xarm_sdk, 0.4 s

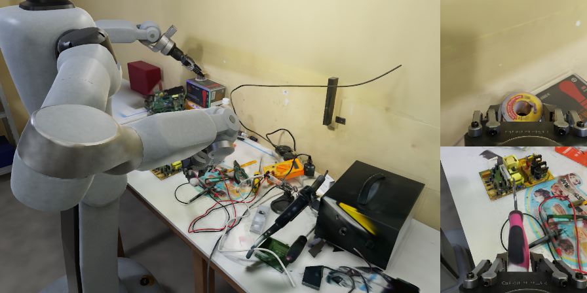R 217 -254 138, 18 58 -80, 93 -36 -6, 30. L 663 315 227, 65 -40 -64, -52 -86 1, 56. Camera -217 -922 684, 54 68 -49, 78 -62 0
right.set_servo_cartesian([216.8, -253.7, 138.2, -176.0, -36.8, 66.3])
right.set_gripper_position(249)
left.set_servo_cartesian([662.6, 315.3, 227.2, 179.4, -50.0, -30.8])
left.set_gripper_position(469)

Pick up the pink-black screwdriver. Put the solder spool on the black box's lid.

right.set_servo_cartesian([243.0, -206.9, 142.0, -176.6, -37.4, 71.7])
right.set_gripper_position(0)
left.set_servo_cartesian([662.9, 316.9, 228.0, 179.6, -50.0, -30.4])
left.set_gripper_position(593)
